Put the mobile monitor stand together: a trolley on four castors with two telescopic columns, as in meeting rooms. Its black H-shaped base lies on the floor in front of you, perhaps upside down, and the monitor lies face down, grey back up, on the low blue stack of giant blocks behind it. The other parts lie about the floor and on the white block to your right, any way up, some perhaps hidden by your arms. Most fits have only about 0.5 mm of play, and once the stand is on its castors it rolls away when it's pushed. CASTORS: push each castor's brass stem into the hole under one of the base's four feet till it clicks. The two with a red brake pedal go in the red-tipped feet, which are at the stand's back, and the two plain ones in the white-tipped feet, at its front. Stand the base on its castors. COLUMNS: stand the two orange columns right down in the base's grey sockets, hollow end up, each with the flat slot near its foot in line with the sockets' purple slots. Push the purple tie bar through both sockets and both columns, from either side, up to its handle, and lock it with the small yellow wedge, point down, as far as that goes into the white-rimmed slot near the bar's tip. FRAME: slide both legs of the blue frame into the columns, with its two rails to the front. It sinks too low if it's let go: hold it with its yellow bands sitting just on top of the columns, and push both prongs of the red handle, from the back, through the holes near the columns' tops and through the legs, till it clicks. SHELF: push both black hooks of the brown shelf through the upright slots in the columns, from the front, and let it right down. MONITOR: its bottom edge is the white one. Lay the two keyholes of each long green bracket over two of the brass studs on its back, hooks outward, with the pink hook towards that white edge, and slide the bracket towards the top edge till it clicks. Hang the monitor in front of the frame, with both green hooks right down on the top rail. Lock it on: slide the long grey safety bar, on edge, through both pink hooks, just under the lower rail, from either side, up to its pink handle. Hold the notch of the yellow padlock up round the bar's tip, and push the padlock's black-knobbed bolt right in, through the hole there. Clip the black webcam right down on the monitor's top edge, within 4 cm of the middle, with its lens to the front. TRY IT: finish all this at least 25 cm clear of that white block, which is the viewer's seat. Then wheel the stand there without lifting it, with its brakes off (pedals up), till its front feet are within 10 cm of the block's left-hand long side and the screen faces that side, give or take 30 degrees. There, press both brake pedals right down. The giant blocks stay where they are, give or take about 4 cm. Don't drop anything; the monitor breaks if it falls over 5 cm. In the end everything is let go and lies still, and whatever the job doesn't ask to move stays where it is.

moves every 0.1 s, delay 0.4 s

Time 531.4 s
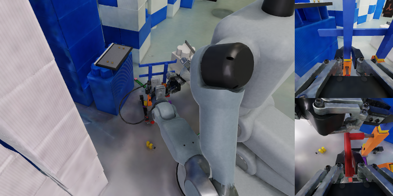C549 R516692418432571483480504598016e647616471 L503677438481526595598501520016e543640281

R498500513e495489508
R498500512
R498500513
R497500514
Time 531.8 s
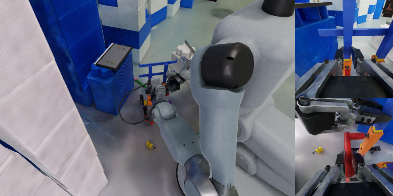C549 R516692421431571486482502598016e646614473 L503677438481526595598501519016e543640281

R497501514
R498501514503501501490e498494504
R498501514503501501490e498494504
R498500514502502500490
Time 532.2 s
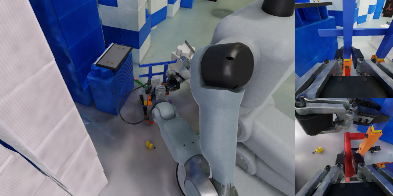C549 R516692422431571485481503598016e644612474 L503677438481526595598501520016e543640281

R498500513502502500490
R498500513503502500490
R497501513503502501490
R497500513503502501490
